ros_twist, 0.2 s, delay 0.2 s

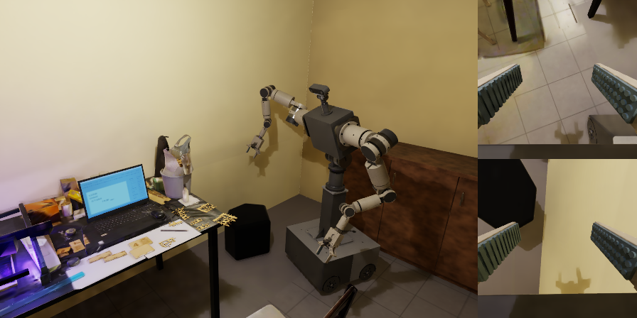R 388 -659 27, 34 -28 -90, 41 -81 41, 76. L 438 435 -238, 52 1 -85, -1 -100 -2, 75. Base. Camera 1448 1624 911, -36 -87 -34, -92 39 0

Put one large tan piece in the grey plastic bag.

right_twist: {linear: {x: 0.233, y: 0.131, z: 0.052}, angular: {x: 0.20, y: -0.58, z: -0.23}}
right_gripper: {position: 0.076}
left_twist: {linear: {x: 0.000, y: 0.000, z: 0.000}, angular: {x: 0.00, y: 0.00, z: 0.00}}
left_gripper: {position: 0.075}
cmd_vel: {linear: {x: 0.000, y: 0.000}, angular: {z: 0.00}}
